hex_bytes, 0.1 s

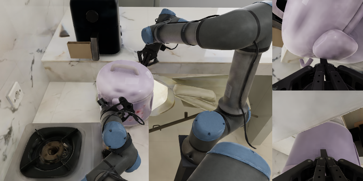R 31 756 870, -42 77 -48, 83 11 -55, 0. L -128 751 622, -19 51 84, 54 77 -34, 1. Camera 761, 0 73 69, 100 0 0

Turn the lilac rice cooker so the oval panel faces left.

7FC82C7FE834808837FEA7EC7E881B7D9848829FFF
